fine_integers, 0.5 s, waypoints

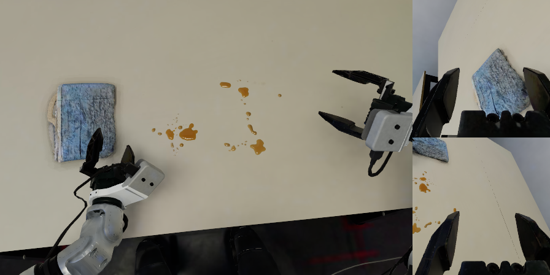R 334 -188 287, 53 78 -33, 76 -27 60, 60. L 330 169 118, 96 -4 -29, -26 -57 -78, 69. Camera 96 14 905, 28 -2 -96, -6 -100 0
33401,-18778,28719,-16485,-17886,-17119,5993,33011,16921,11831,-19136,10327,-14489,6856

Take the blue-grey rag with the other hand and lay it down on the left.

done
